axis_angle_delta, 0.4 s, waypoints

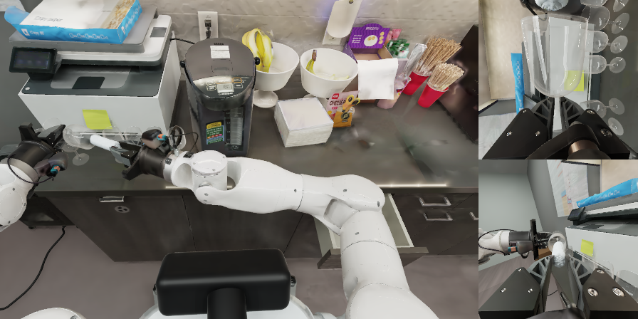R 436 262 249, 44 89 -10, 87 -45 -20, 13. L 509 426 232, 97 -12 -22, -22 0 -97, 7. Camera -5 1 756, 61 -6 -79, -5 -100 4

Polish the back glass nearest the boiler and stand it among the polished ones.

right rotation: -0.04 -0.04 -1.00 0.1; gripper: 0.0
left position: 0.0 0.1 0.3; rotation: -0.11 -0.59 0.80 0.4; gripper: 0.0
